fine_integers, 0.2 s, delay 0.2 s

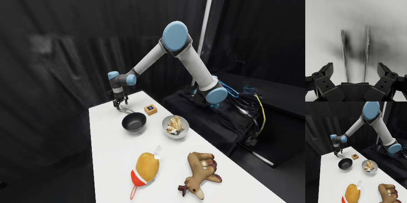R 617 -345 55, 0 1 -100, -88 -48 -1, 85. Camera 698 354 524, -40 -72 -56, -85 52 -6
61714,-34491,5545,-26962,15985,20,8476

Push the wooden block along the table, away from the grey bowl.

59604,-31813,6837,-26387,16926,-25,8492
